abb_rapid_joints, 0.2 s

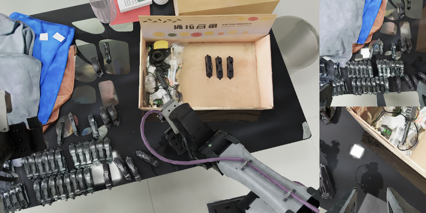R joints 31 76 37 -20 1 1, 266 -77 133, 44 24 -86, 48 -88 1, 32. L joints 13 75 92 -78 6 11, 282 275 364, 48 -1 -88, 1 -100 1, 90. Camera 96 5 1005, 27 -6 -96, -21 -98 0
T_ROB_R: MoveAbsJ [30.5,76.3,36.8,-20.3,1.3,1.1], vmax, fine, tool0;
T_ROB_R: g_MoveTo 32.5;
T_ROB_L: MoveAbsJ [12.8,75.4,91.7,-78.2,6.5,10.6], vmax, fine, tool0;
T_ROB_L: g_MoveTo 89.6;

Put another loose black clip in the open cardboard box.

T_ROB_R: MoveAbsJ [45.1,74.4,32.5,-19.3,1.8,2.9], vmax, fine, tool0;
T_ROB_R: g_MoveTo 32.8;
